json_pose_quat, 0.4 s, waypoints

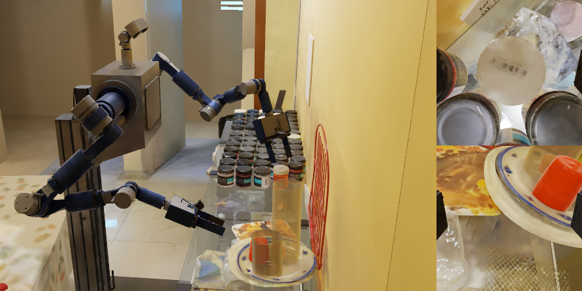R 386 -396 81, 93 0 -38, 11 -96 27, 86. L 584 102 129, 31 -30 -90, -69 -72 1, 86. Camera 520 -1712 836, -10 93 -34, 99 11 0
{"right": {"position": [0.386, -0.396, 0.081], "rotation": [0.081, 0.821, 0.120, 0.552], "gripper": 0.086}, "left": {"position": [0.584, 0.102, 0.129], "rotation": [0.086, 0.906, -0.361, 0.203], "gripper": 0.086}}

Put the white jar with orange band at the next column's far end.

{"right": {"position": [0.385, -0.395, 0.081], "rotation": [0.080, 0.821, 0.121, 0.552]}, "left": {"position": [0.558, 0.193, 0.170], "rotation": [0.084, 0.907, -0.359, 0.202]}}
